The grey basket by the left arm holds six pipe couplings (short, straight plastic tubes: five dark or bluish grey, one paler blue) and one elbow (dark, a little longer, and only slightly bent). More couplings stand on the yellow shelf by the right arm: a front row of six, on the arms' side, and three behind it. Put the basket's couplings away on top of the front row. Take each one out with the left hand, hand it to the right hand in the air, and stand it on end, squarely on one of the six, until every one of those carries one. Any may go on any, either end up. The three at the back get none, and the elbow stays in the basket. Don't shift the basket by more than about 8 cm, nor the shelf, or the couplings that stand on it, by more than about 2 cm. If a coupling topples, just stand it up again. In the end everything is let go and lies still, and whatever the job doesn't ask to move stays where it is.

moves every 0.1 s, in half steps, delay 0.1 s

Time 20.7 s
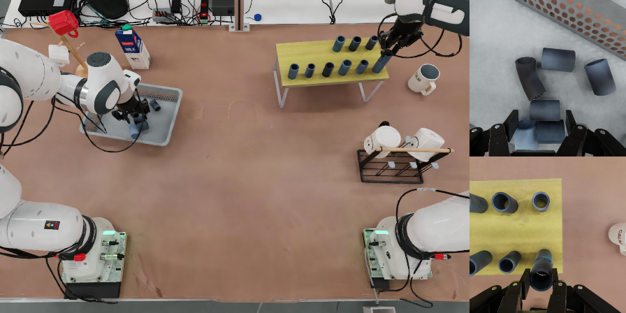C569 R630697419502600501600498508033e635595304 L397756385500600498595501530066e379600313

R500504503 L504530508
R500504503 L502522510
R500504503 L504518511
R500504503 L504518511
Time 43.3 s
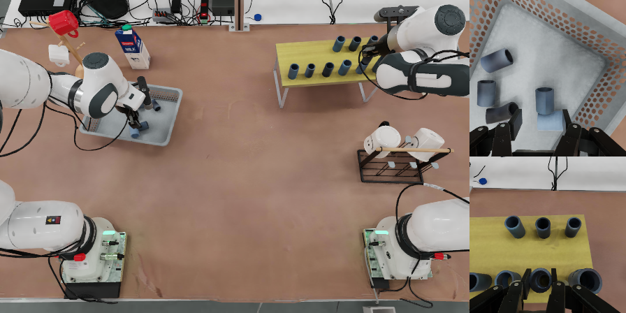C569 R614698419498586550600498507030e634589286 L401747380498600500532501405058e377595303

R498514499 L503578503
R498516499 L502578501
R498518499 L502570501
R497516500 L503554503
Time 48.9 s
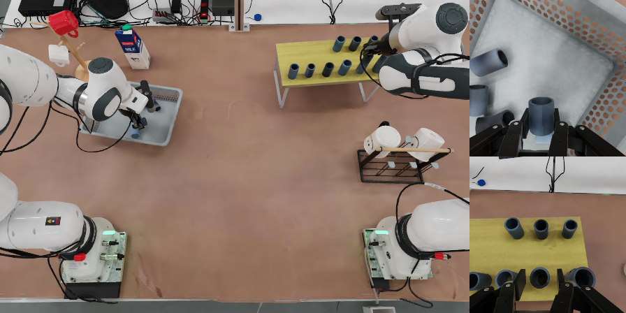C569 R615694418499586551600497507046e634589282 L402750380499600499533499406033e378597306

R436458496489494517500 L563362506502506478490
R401472490485492524500 L598380514503510471490
R377482488481490529500 L623398522503514466490
R345480485477490533508 L651408535502516460490
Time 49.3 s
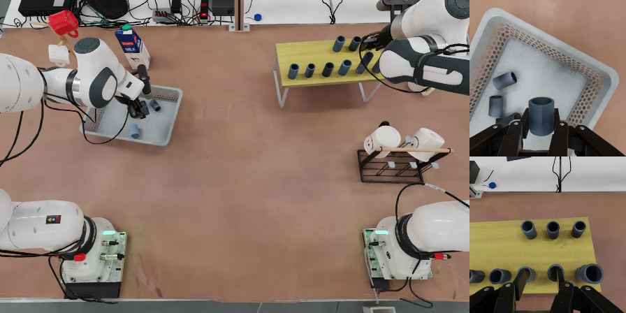C569 R605686415492588546600506507046e634588278 L414729381512599500528497404033e380590291

R324478483476488538508 L672410544502516457490
R304474482475488539517 L686410549503516456490
R294476484475488539510 L692408551504516454490
R289480488475488539511 L695410551504516454490
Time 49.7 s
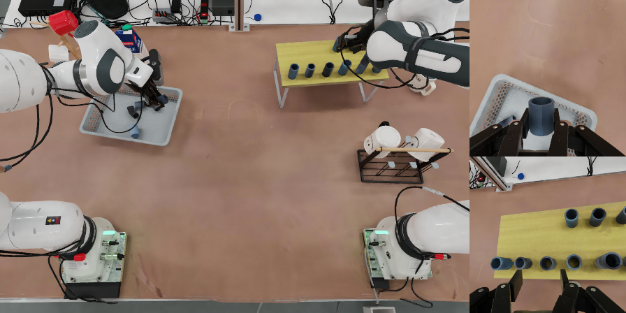C569 R580681408475590535597523509064e632588278 L439715385531595501518495402033e382590288

R286482491474490541500 L695414554504516454490
R283484491471490541500 L691420555504514454490
R282484493471492541500 L688424558504514451490
R284482494471492541500 L670434556504512454490
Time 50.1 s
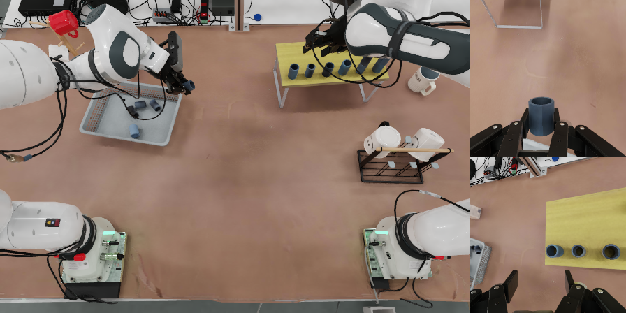C569 R551677402458588523591541510066e629589284 L465701390550587502509498400033e384591291

R286482494471492541500 L653442554505512457490
R301482495471492541500 L625454550502508463490
R314484498472492539500 L606462547503506469490
R336488503475494536500 L578474541502502476490
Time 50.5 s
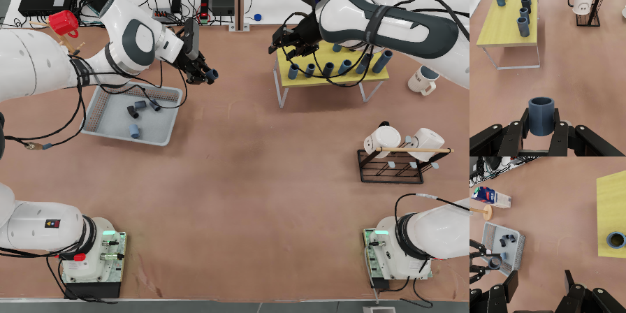C569 R525674397443582510582556508066e624592292 L483692393564577501501500400033e385593297

R351494506476494532500 L559482536501500480490
R367506509480496527500 L541490532499498486490
R379516511482498524500 L530496530499496489490
R392530514487498518500 L524498528498496490490
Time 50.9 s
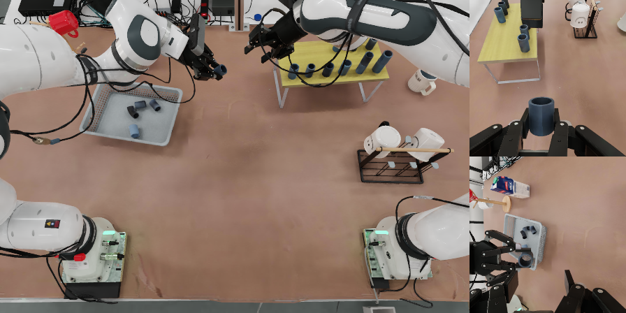C569 R508673395435576501576565504066e619596300 L488690395567574500499501400033e386594300

R403540516492500516500 L522498526499496492490
R412544521494502513500 L524498525499496492490
R420546521495502512500 L522498524499496492490
R430540522497502510500 L520500522498496493490
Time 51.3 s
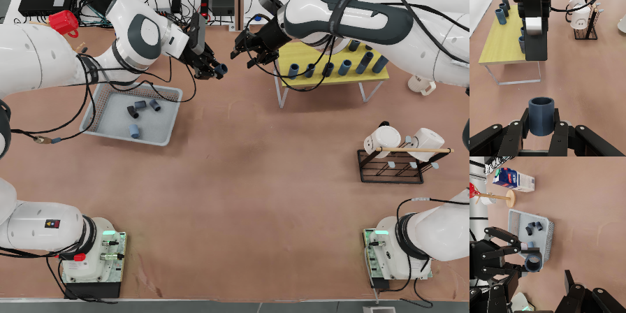C569 R500678394433574498574567504066e616599305 L488690395568573500500501400033e386595301

R437534523497504510500 L514502517499496494490
R448526525497504510500 L509502511
R455520522498504509500 L505500504
R464512522498504509500
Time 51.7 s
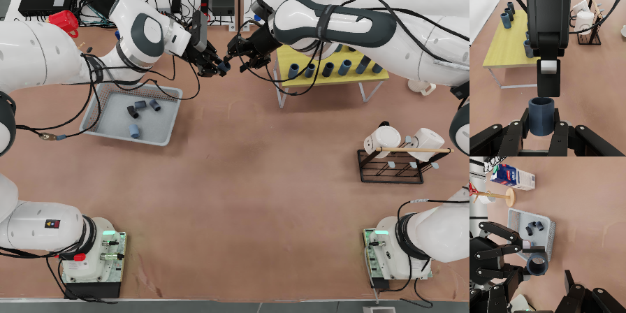C569 R495682394433574498574567503066e613601308 L491690398570571501502500400033e386596304

R468508520498504509500 L495496496
R471508520498504509500 L495496496
R472508518498504509500 L494496495
R472508518498504509500 L494498495
R472508518498504509500 L494498495
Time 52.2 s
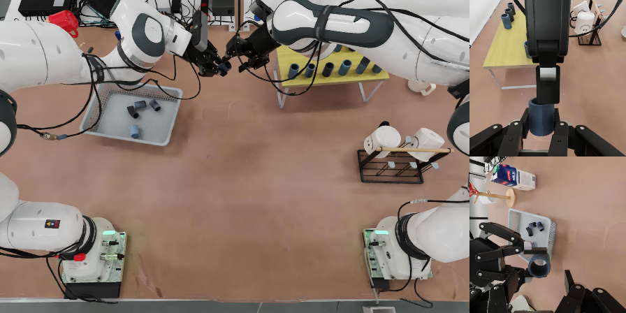C569 R494683394432574498573568503066e612602309 L491690398570571501502500400033e386596304

R473508517499502507500 L494498495
R480508512 L494498495
R488504508 L494498495
R496500505 L494500495
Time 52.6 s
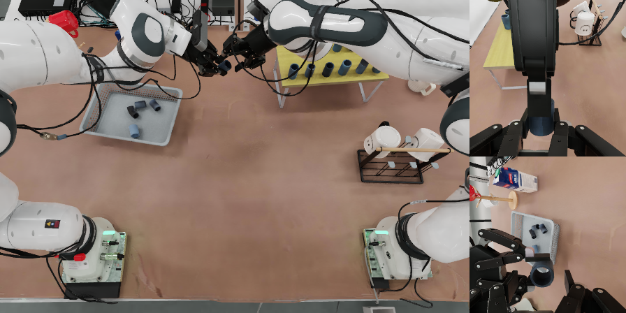C569 R491684396430572498572570501066e611604311 L491690398571571501502500400033e386596304

R502496501 L494502495
R504494498 L494504495
R505496497 L495504496
R507498495 L496502499
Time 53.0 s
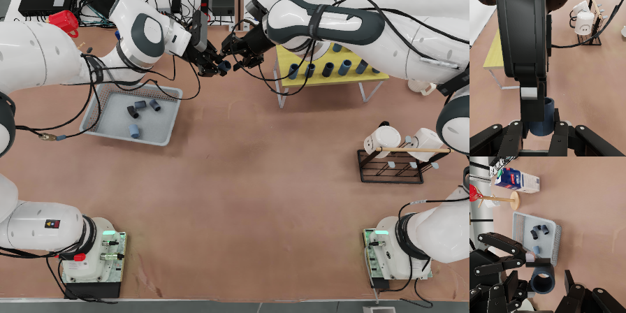C569 R490684397429571499571571502066e610605312 L491690398570571501502501400033e386596303

R507498495
R507498495
R507498495
R507498495
R507498495
R507500495
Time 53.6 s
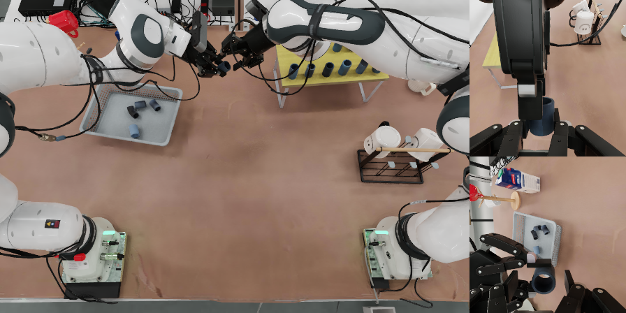C569 R490684397429571499571571502066e610605312 L491690398570571501502500400033e386596303

R507502495
R507504495
R505504497
R504502498
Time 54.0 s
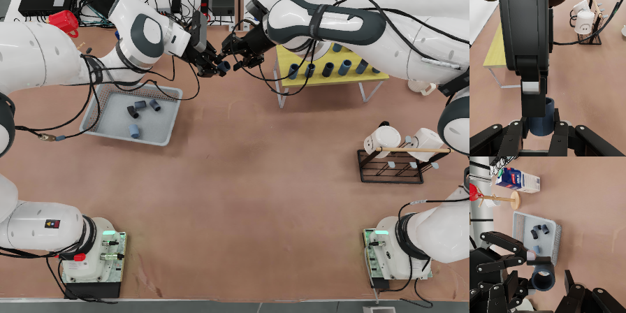C569 R490684396430571499571570502066e610604312 L490690398570571502502500400033e386596303

hold
hold
hold
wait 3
R500500500499500502460
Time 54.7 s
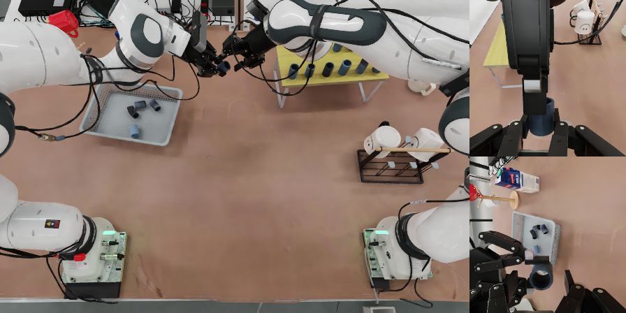C569 R490684396430571499571570502066e611604311 L490690398570571502502501400033e386596303

R500500500499500502460
R500500500500500500460
R498500499500500500460
R498500499500498500468
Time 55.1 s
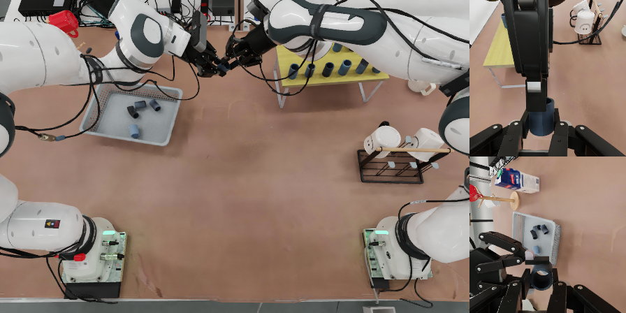C569 R491684397430571499571570501033e611604311 L490690398570571502502500400033e386596303

R498500499500498500468
R498500499500498500468
hold
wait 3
L502500501500500500521
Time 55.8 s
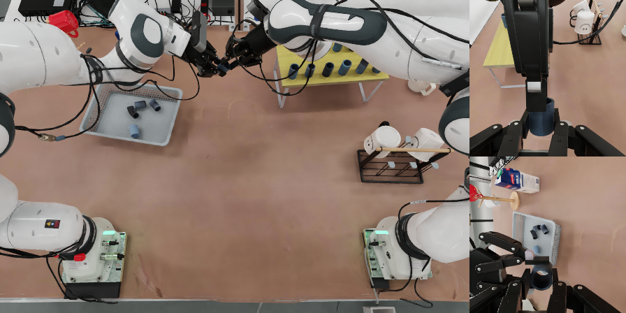C569 R491684397430571499571570501033e611604311 L490690398570571502502500400033e386596303

L502500501500500500521
L502500501500500500521
L502500501500500500515
R499498507
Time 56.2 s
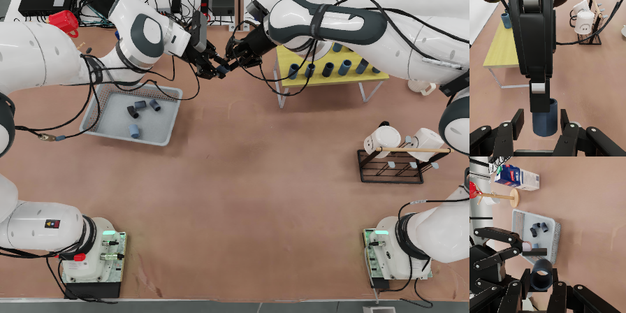C569 R491684395430571497571570503033e611604311 L490690398570571502502501400054e386596303

R499498507
R499498507
R498498506
R498498506
R497500503
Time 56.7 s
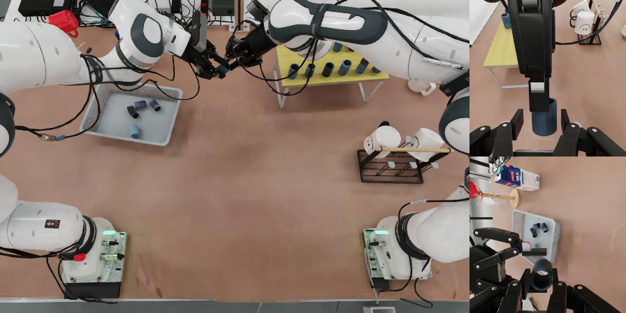C569 R491684396430571497571570503033e611604311 L490690398570571502502501400054e386596303

R497500503
hold
R504500501 L494500501
R512498502 L487500500
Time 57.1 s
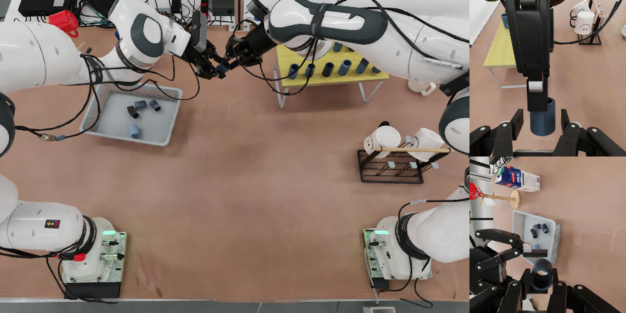C569 R491683396430571498571570503033e611604311 L490690398570571502502501400054e386596303

R537494502500502497490 L467502499496498502500
R561490502 L446504496495496503500
R597488503499500489490 L426512495485486508500
R625490500500498482490 L411520491479474516500
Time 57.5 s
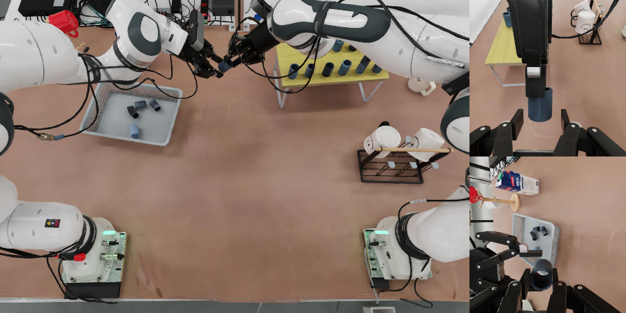C569 R494683399430571499571570501033e612603311 L487690399570571501503499400054e385595303

R654496503502496470490 L408532486467456524500
R671502505504496461490 L410540480460444532500
R688508509502496457490 L407552480456432537500
R700510511502498454490 L403560482455424538500
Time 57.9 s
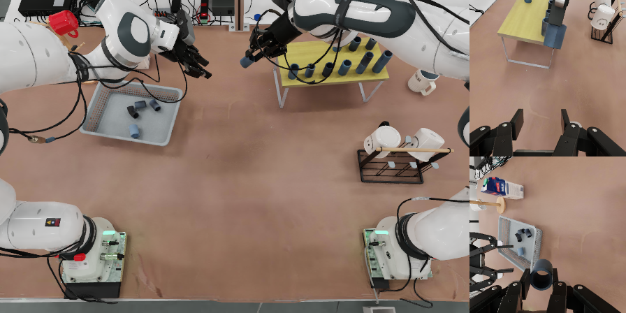C569 R517682403441581500581559504033e618599307 L474695399561579503529480406054e384594300

R709514515500498453490 L398568485459416539500
R712514518500498453490 L395572488462412539500
R712514518499498455490 L394572490469408537500
R709514518499498455490 L394572490475406536500
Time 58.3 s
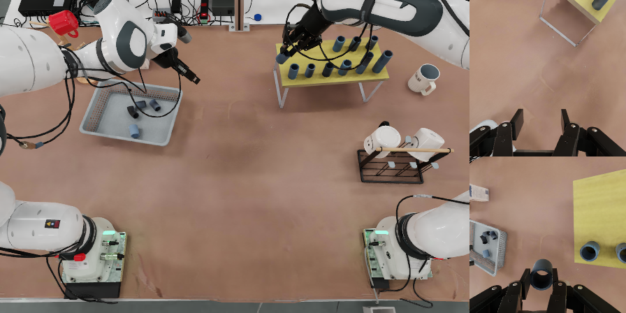C569 R547683409460592501591540506033e623596303 L459706399543590505570471435054e384593298

R705512517500498456490 L393570491479404535500
R700512519500498456490 L392568488483404533500
R683510515499498457490 L394566490490404531500
R667510512498496459490 L397564489496404530500
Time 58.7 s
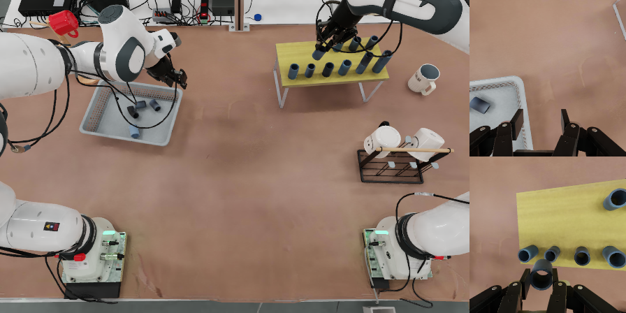C569 R576685414480598502598520506033e627595302 L443717398522597510596480481054e384593298

R636514509498496465490 L404564490500404528500
R613518508500496469490 L414562491504404527500
R583524504499496476490 L426564495509412523500
R562532500497496482490 L436570499512420520500
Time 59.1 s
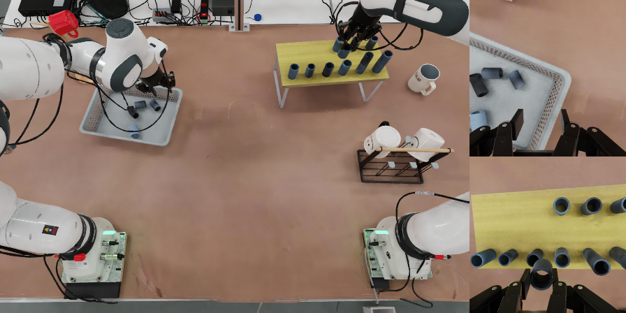C569 R592687417493600503600506507033e629595302 L429724397503599514596494526054e384593299

R541538495496498486490 L448578503513434516500
R528538497498498490490 L457586508511446512500
R520534498498498493490 L468584510509462508500
R517528501499498494490 L477580512508474506500
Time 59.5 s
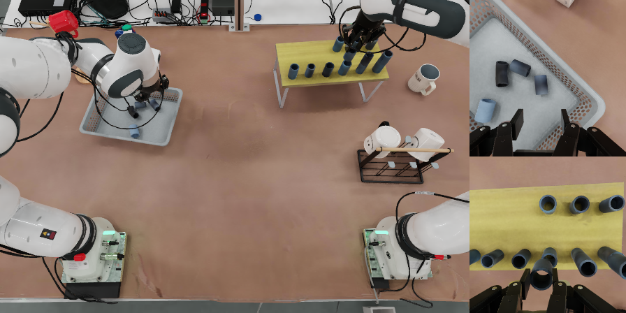C569 R596691416498600502600502507033e629595303 L418735397487598517579500561054e386596303

R516520500499498494490 L488568514506488505500
R516514500499498494490 L497556516506496502500
R516510500499498494490 L504542517
R516510500499498494490 L507534516
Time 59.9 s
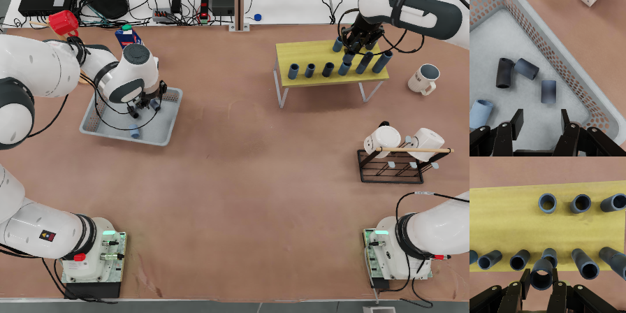C569 R596692416498600501600502507033e629595304 L415742398485597517575500566054e387599308

R516510500499498494490 L507526514
R514508499 L508520512
R510506501 L509516511
R506504499 L509512511
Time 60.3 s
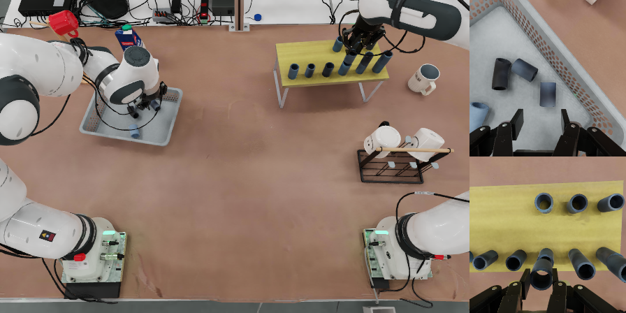C569 R598693416500600501600500508033e629596304 L415745398485597517575500566054e388600310

L511512509
L509512508
L509512508
L508512506
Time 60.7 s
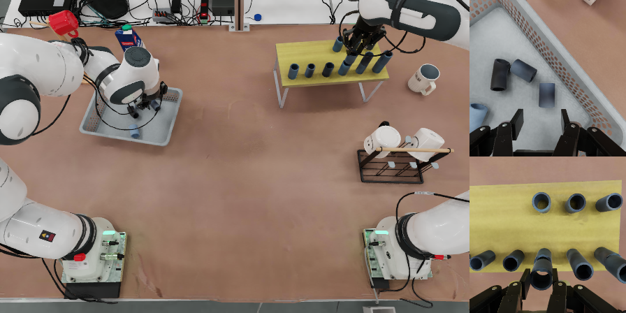C569 R599693416500600501600500508033e629596304 L415745399485597519575499566054e388600311

L506508505
L503504503
hold
hold
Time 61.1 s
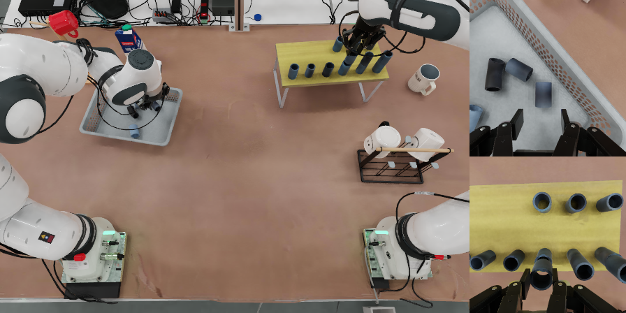C569 R598693416500600501600500508033e629596304 L416747400484597519576499565054e389601312

L497496500
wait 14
R499500502 L497504500
R499500502501500498490 L496512505
R499506502 L492530509
R499512502 L488548514
R500518500 L489564517
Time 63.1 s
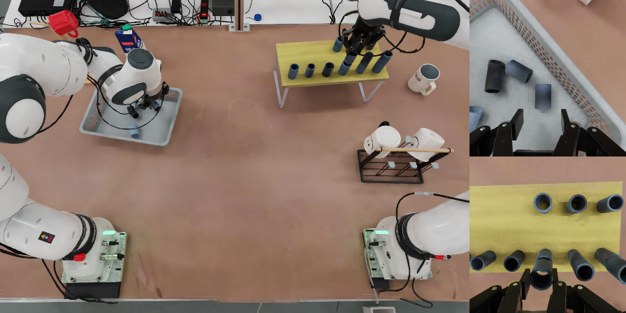C569 R598693417500600501600500508033e629596304 L416747400484597520576499565054e389602312

R500522500 L490574518
R502522501 L493572518
R502520501 L496566520
R502516504 L499550517
